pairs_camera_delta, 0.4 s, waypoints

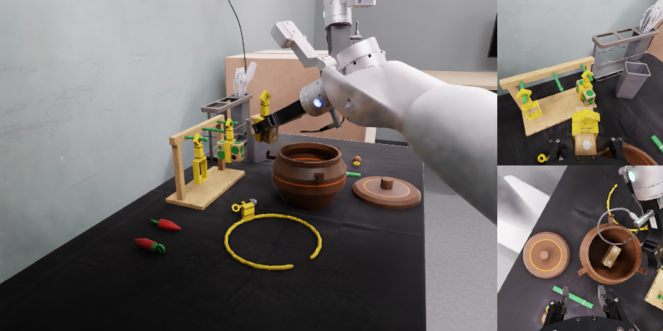R 202 -166 770, 5 100 -1, -100 5 -9, 42. L 39 -84 737, -54 21 81, 75 -32 58, 33. Camera 364, -2 -93 -37

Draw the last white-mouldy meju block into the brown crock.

R: position x=-35 y=+4 z=-31 rotation rx=+0.1 ry=+4.7 rz=+1.6 grip=+1 | L: position x=+37 y=-1 z=-27 rotation rx=+3.8 ry=+9.5 rz=+6.3 grip=-11
